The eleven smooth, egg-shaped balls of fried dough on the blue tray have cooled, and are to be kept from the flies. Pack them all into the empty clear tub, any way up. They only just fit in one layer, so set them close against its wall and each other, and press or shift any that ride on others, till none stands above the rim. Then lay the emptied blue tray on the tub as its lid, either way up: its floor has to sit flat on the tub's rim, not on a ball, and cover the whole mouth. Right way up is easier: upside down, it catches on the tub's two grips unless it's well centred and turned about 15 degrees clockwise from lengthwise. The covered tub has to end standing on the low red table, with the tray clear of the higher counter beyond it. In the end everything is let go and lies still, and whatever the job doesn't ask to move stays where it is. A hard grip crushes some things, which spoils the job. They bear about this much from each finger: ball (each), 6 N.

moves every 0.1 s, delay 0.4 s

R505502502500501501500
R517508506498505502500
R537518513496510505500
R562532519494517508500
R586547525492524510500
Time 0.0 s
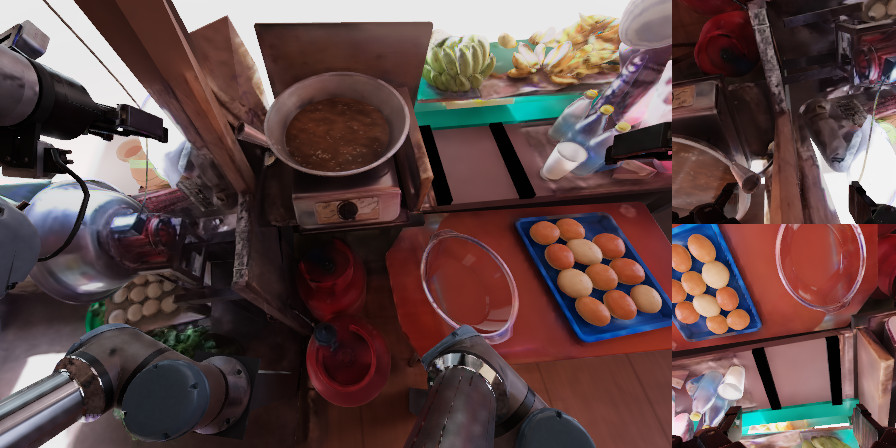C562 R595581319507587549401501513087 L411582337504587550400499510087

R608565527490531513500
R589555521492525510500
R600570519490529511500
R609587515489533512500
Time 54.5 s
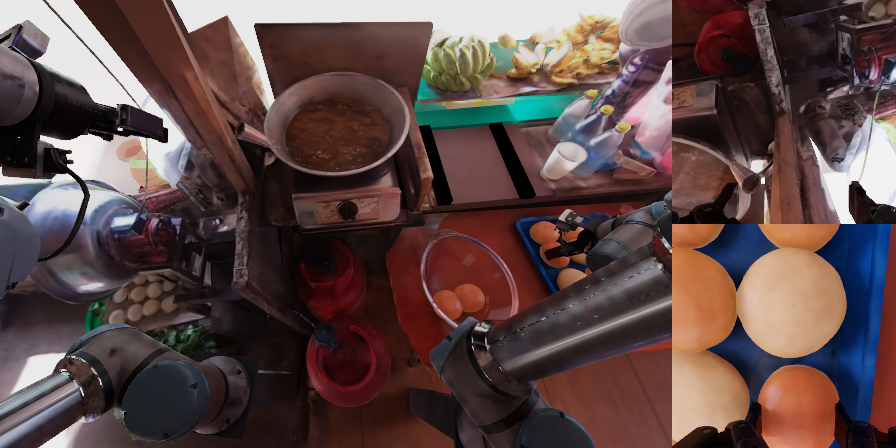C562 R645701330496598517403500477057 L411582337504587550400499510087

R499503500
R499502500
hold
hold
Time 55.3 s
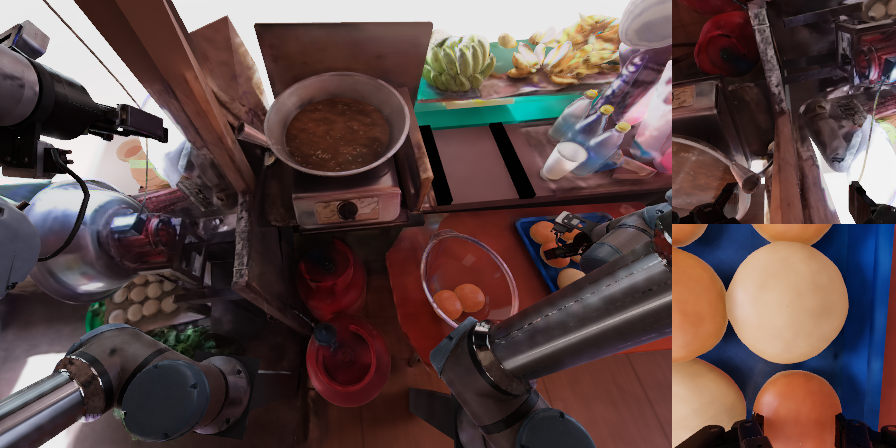C562 R644704330496598517402500481050 L411582337504587550400499510087

hold
R500490500
R500480500
R500465500
R501453501
R489439501500499499500
R476429501500497499500
R458428501
R443431501
R451450500
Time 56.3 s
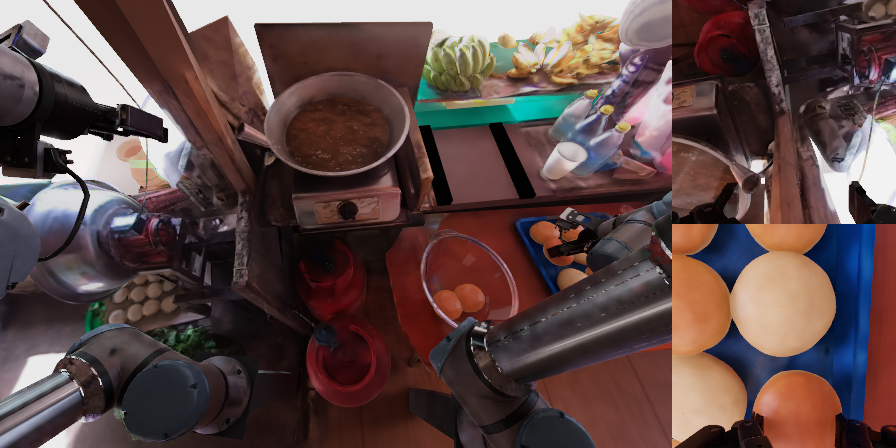C562 R644698329496598517402499480050 L411582337504587550400499510087

R464467499
R479482499
R490491499
R496495500
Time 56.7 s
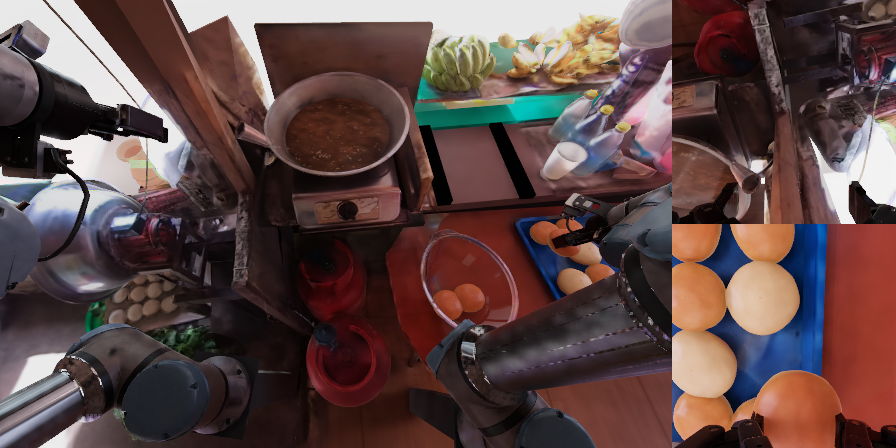C562 R635681330496599517402500478050 L411582337504587550400499510087

R498497500
hold
hold
hold
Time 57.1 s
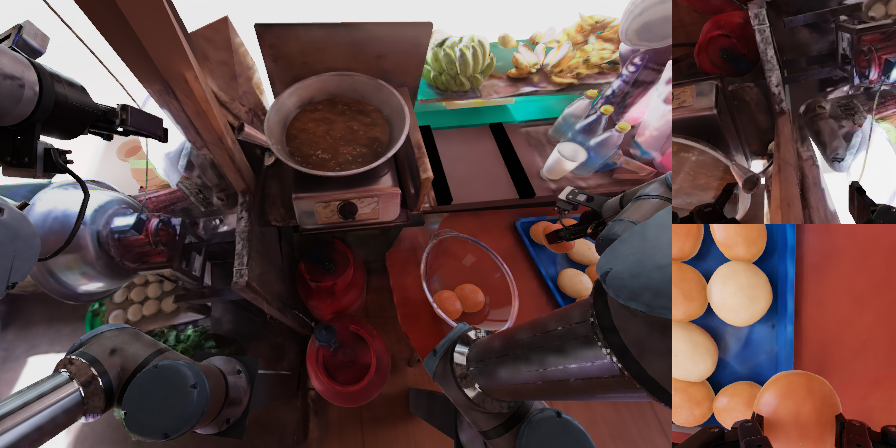C562 R629675330496599517402500478050 L411582337504587550400499510087

hold
hold
R493502503
R469505508
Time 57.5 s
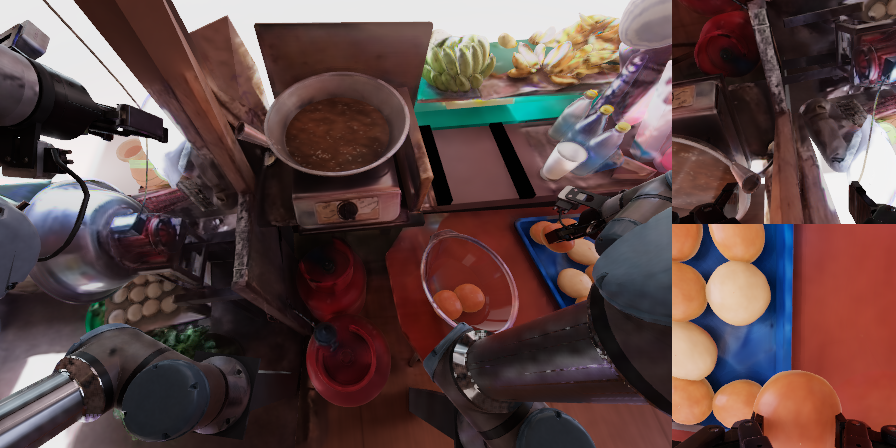C562 R628674330496599517402500478050 L411582337504587550400499510087

R436508514
R399512517
R370514513
R392512509
R383512499
R385512490
R389512484
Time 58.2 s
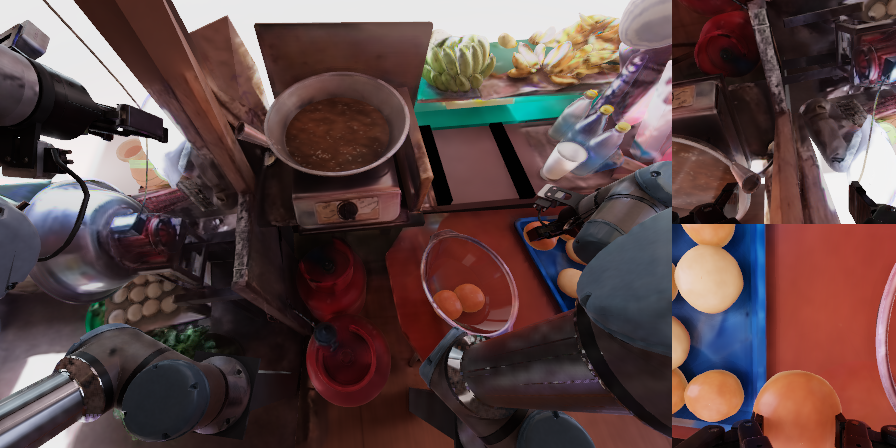C562 R615676332496599517402500478050 L411582337504587550400499510087

R408510483
R437507486
R463504491
R481502495
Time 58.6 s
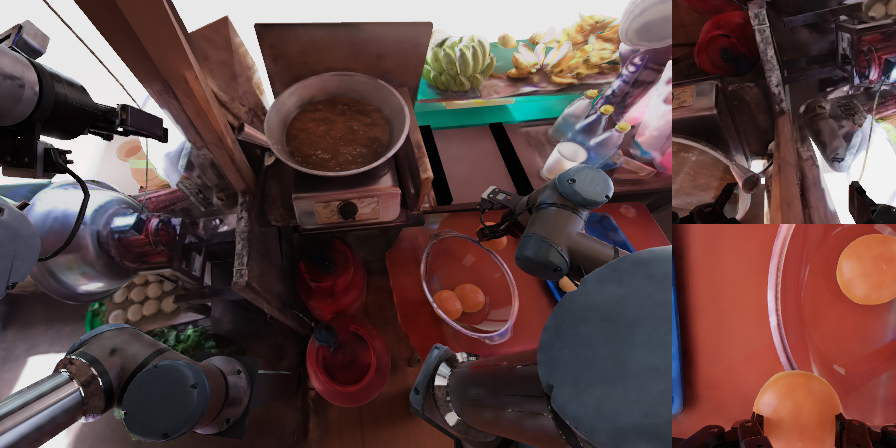C562 R586679333496599517402500478050 L411582337504587550400499510087

R491501498
R496500499
R498500500
hold
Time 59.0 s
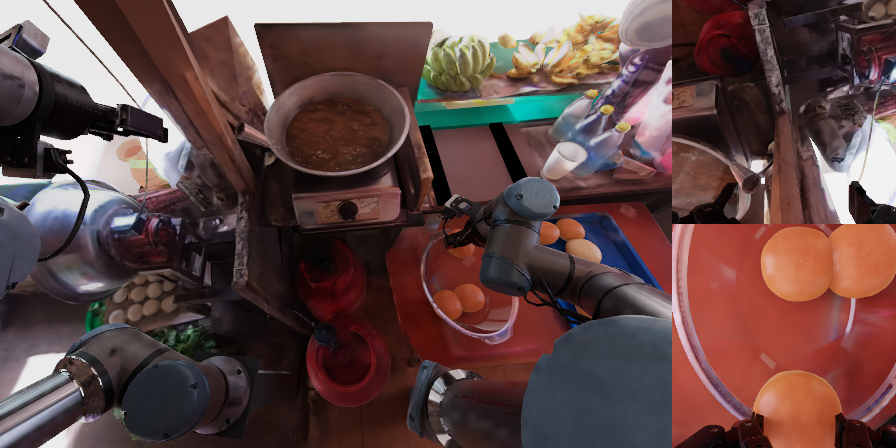C562 R569681330496599517402500478050 L411582337504587550400499510087

hold
hold
hold
R501506500
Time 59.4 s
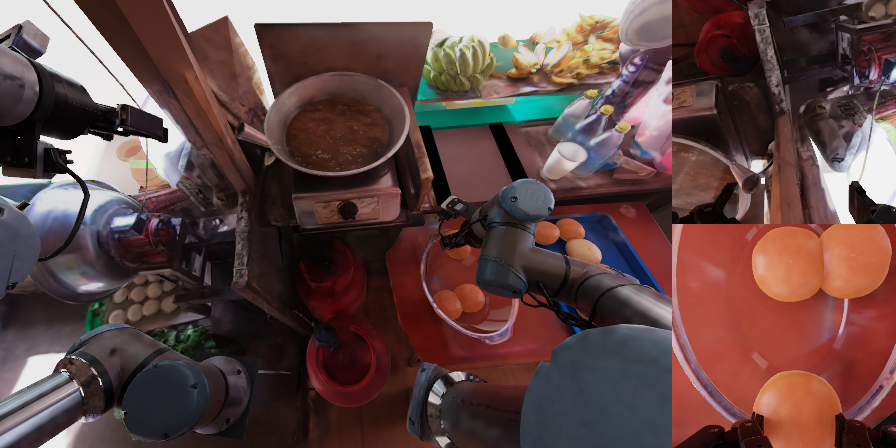C562 R567681329496599517402500478050 L411582337504587550400499510087

R501512499
R501518499
R500522499
R501524499
R500525499
R501525499
R501520499
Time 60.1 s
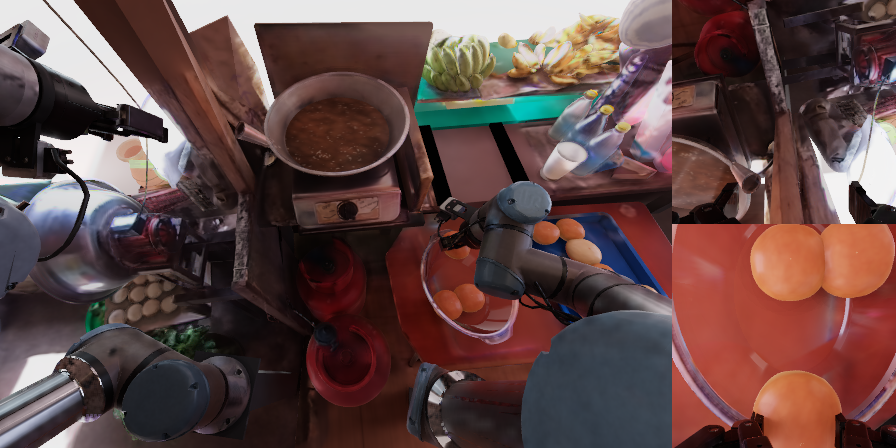C562 R567684329497598517402500478050 L411582337504587550400499510087

R501520499
R501520499
R500522499
R500523499
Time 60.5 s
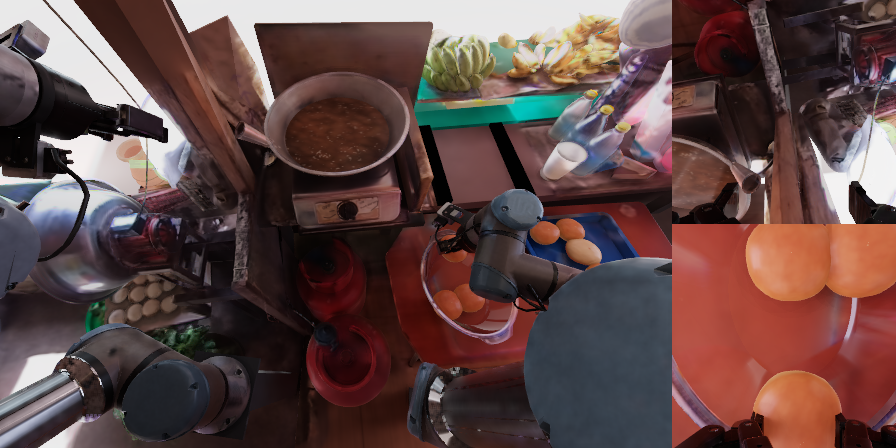C562 R567689329497598517402500478050 L411582337504587550400499510087

R500525499
R500521499
R500515500500500501507
R500510500500500501507
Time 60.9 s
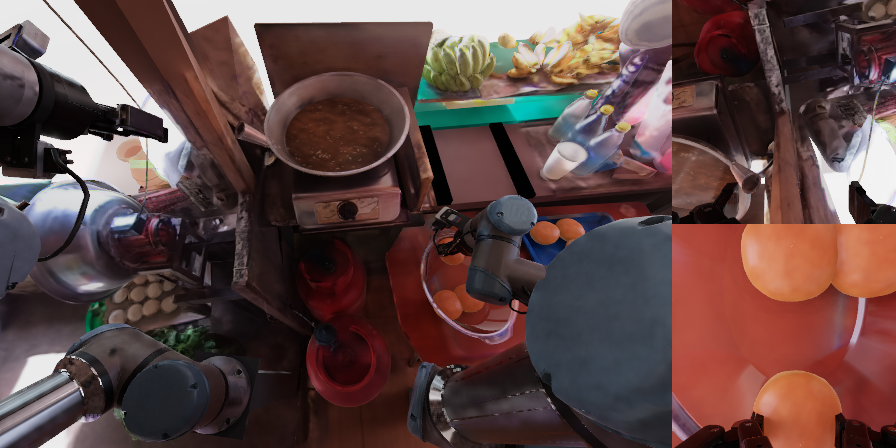C562 R567694329497598517402500478050 L411582337504587550400499510087

R500505500500500501507
R500503500500500500507
hold
hold
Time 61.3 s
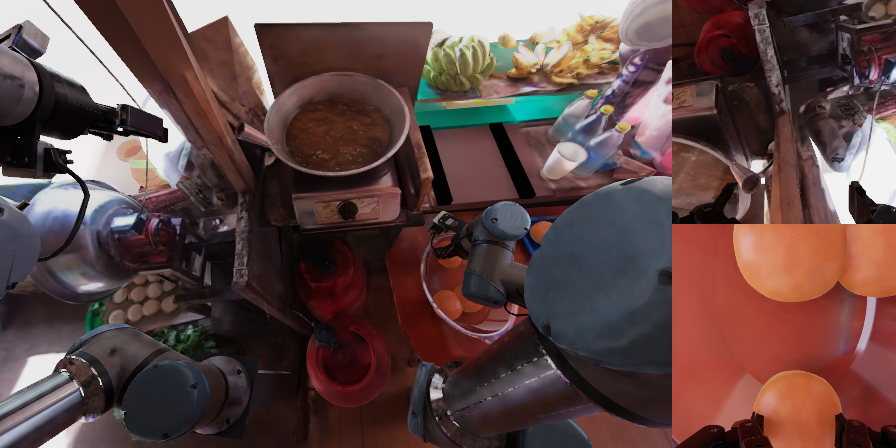C562 R567699329497598517402500478050 L411582337504587550400499510087

hold
hold
hold
hold
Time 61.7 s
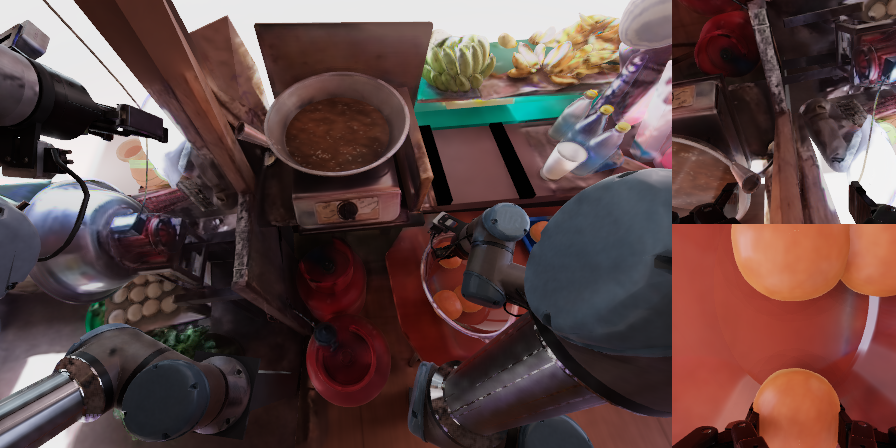C562 R567700329496598517402500478057 L411582337504587550400499510087

hold
R500487500
R500475500
R500457500
R501443501
R513431496492502499494
R525424491485503497494
R543425484477504496494
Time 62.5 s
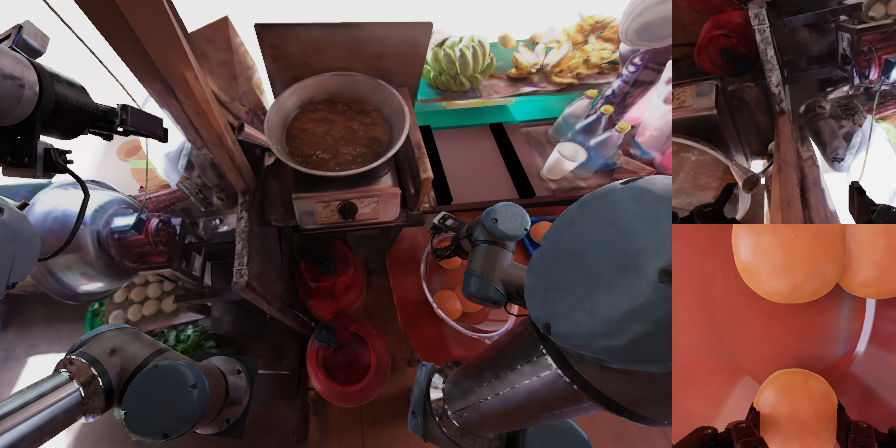C562 R567698328496599517402500478057 L411582337504587550400499510087

R538442485480503496490
R548446481478504496500
R536463486484503497500
R527475490489502498500
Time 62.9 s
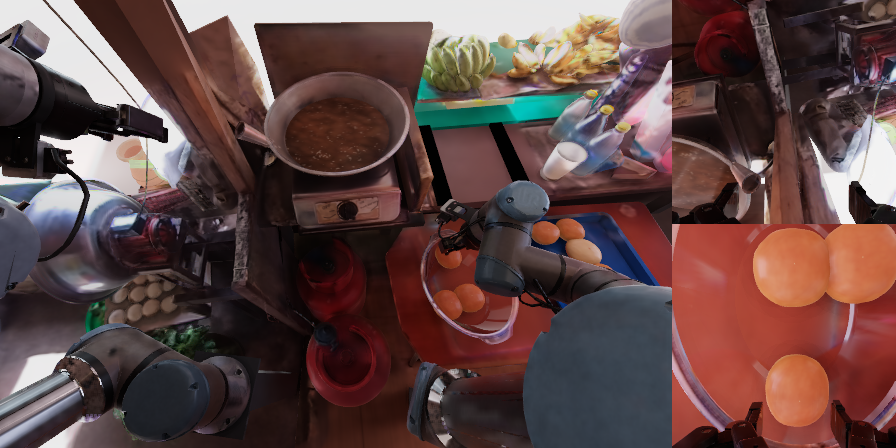C562 R569683328497599511402500479055 L411582337504587550400499510087

R516485494494501499500
R509491497497500499500
R505495499
R503497500
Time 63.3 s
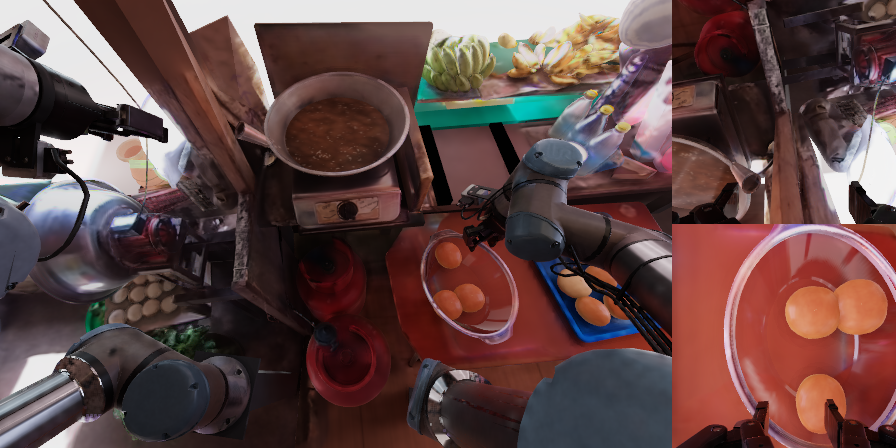C562 R579671324501600494402500482047 L411582337504587550400499510087

R502498501
hold
hold
hold
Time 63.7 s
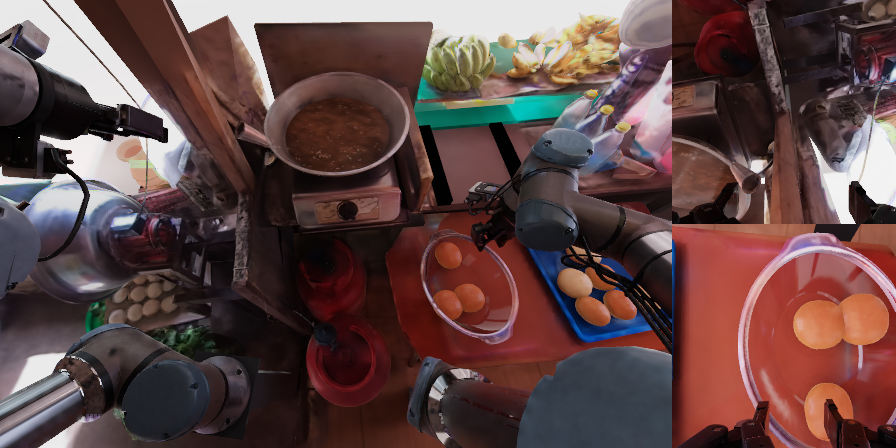C562 R582668323502599490402500482047 L411582337504587550400499510087

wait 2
R506502501
R527506504
R558513505
R595521504499501499500
R631529496
R611525494
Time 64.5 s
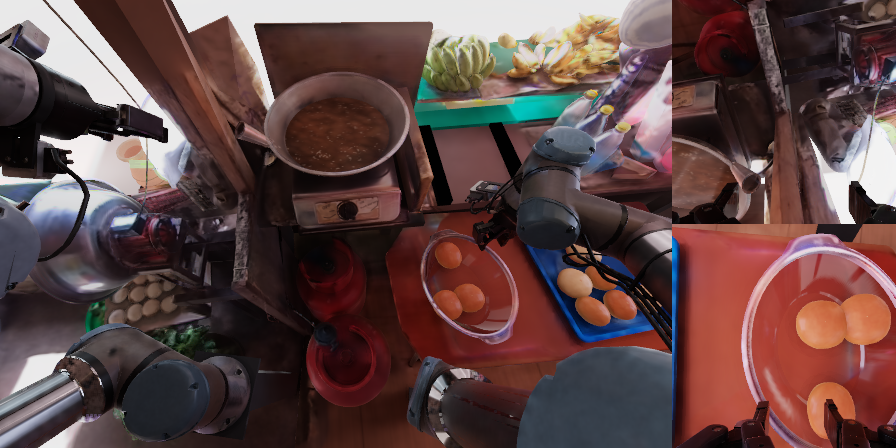C562 R583668323502599490402500482047 L411582337504587550400499510087

R631531479497501499500
R597524480
R617530465497500499500
R631537447496500500500
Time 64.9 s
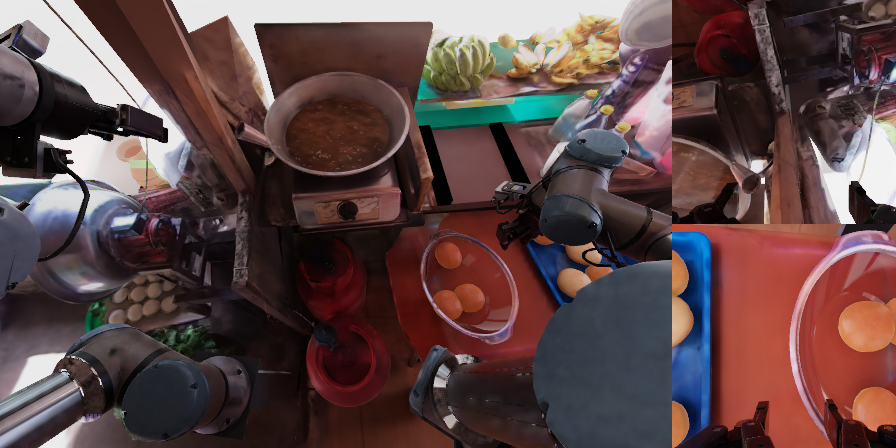C562 R602672325502599490402501483047 L411582337504587550400499510087

R607531453497500500500
R614535438496500500500
R607536429496501500500
R582528442497501500500
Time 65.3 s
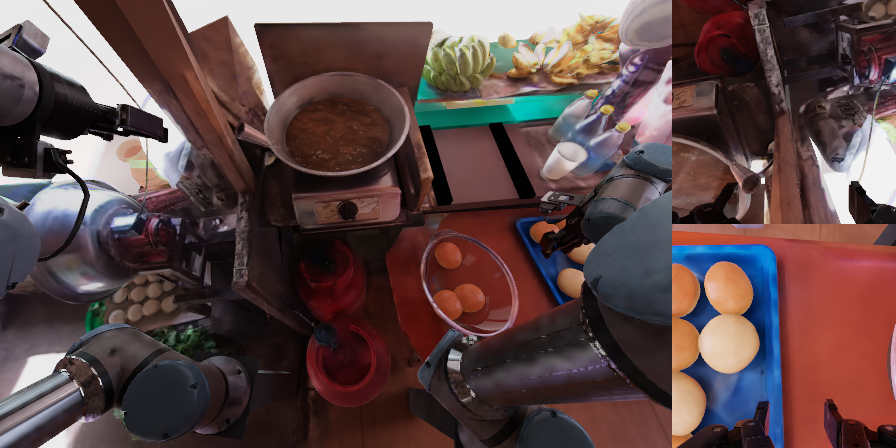C562 R630678320503599488401501483047 L411582337504587550400499510087

R574527441
R555521452498500501500
R537515465
R523510478
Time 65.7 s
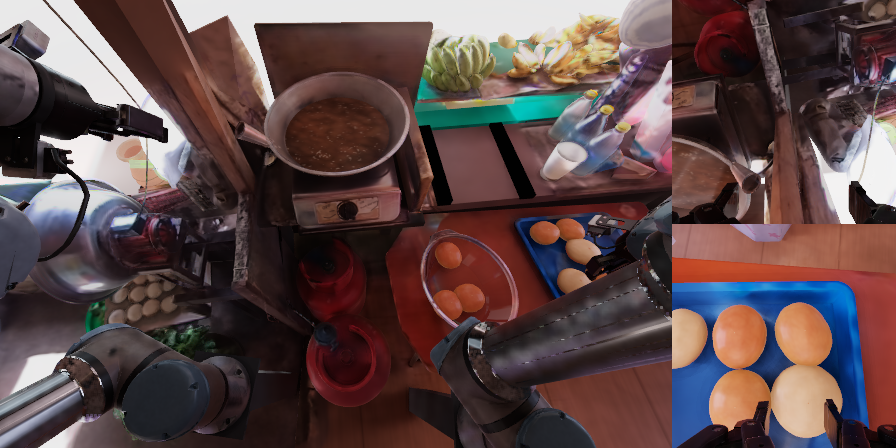C562 R658687307503599485401501483047 L411582337504587550400499510087

R512506488
R506503494
R503502497
R501501498
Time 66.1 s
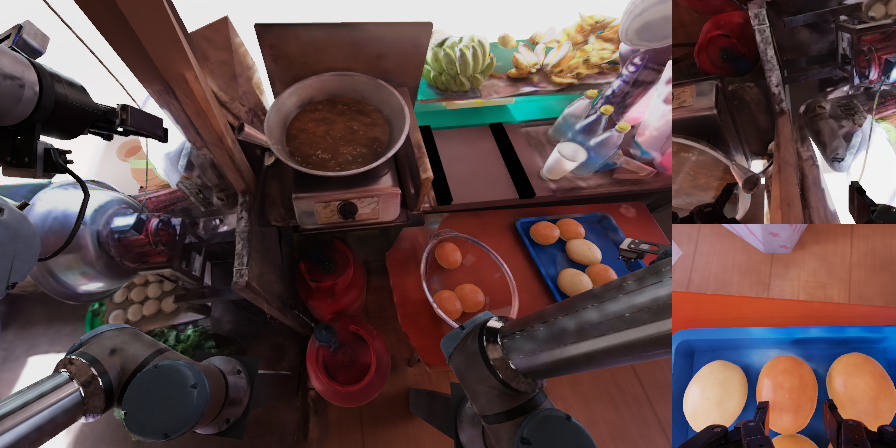C562 R672692295503599484401500484047 L411582337504587550400499510087

hold
hold
hold
hold
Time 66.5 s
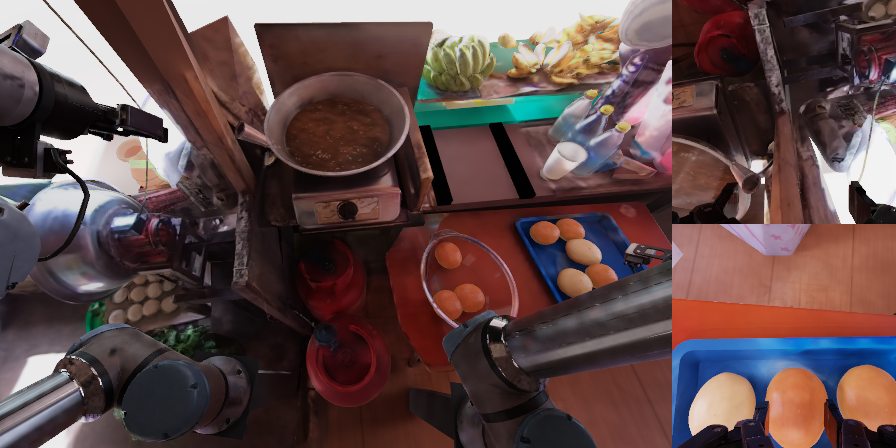C562 R675693293503599483401500483047 L411582337504587550400499510087

hold
R499506501500499500505
R499512501500497500505
R499518501500496500505
R498520501500495500505
R498522501500496500500
R499523500500497500500
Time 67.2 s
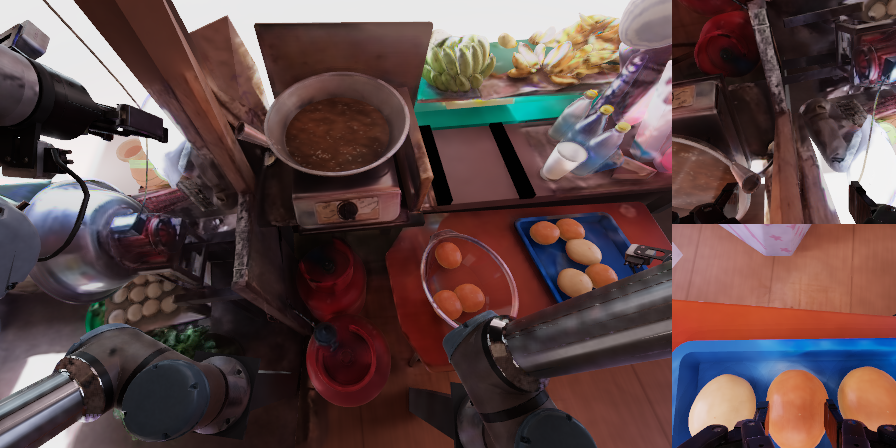C562 R675693293503599483401500483047 L411582337504587550400499510087

R499524500
R499523500
R499517500500499500491
R499511500500499500491
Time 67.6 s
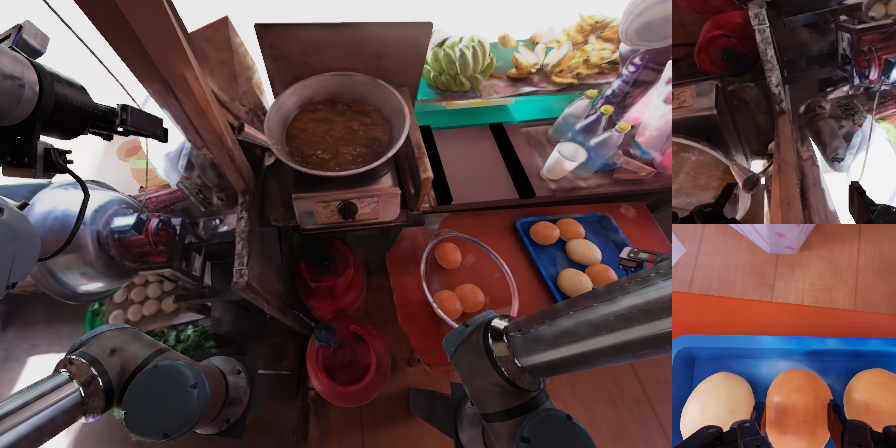C562 R675698293503599483402500480052 L411582337504587550400499510087

R499506500500500500491
R498503500
R498502500
R498501500
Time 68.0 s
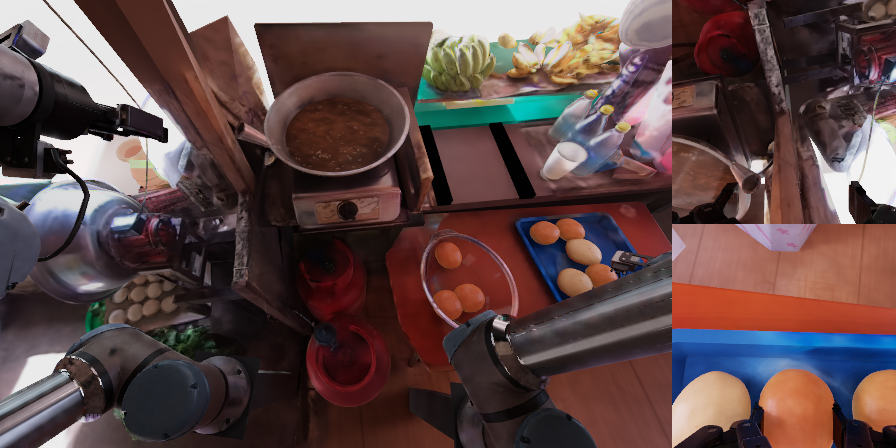C562 R675703293504599483402500479052 L411582337504587550400499510087

hold
hold
hold
hold
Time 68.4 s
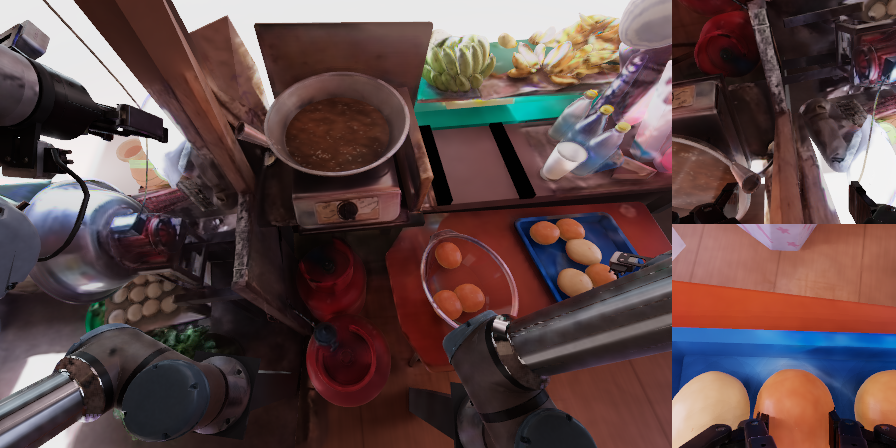C562 R675704293504599483402500479043 L411582337504587550400499510087

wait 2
R501490500
R501480500
R501465500
R502453501
R490439500500492500500
R477429499500484500500
R459429497500480499500
R443432495500480499500
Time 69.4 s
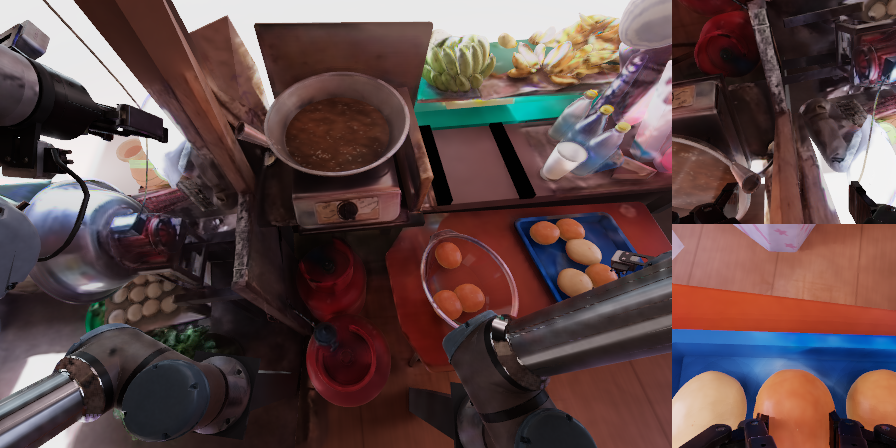C562 R674700293503598483402499479043 L411582337504587550400499510087

R451450496500485499500
R465467497500490500500
R479482498500495500500
R490491499
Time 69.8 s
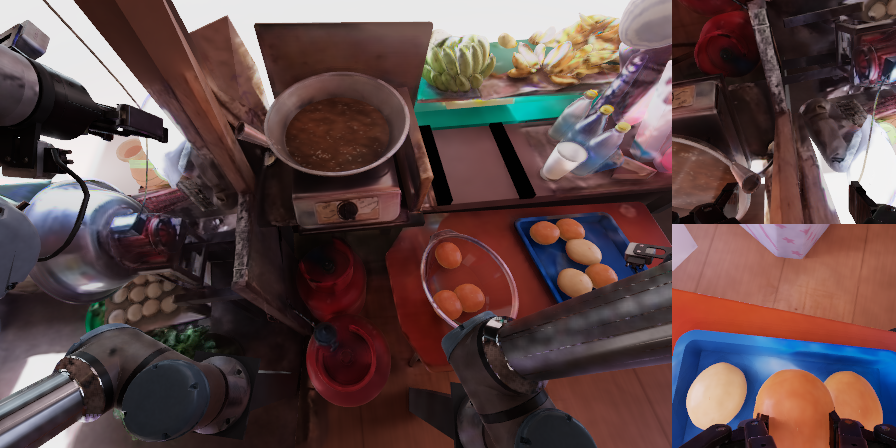C562 R669685292505598483405499469043 L411582337504587550400499510087

R496495499
R499497500
hold
hold
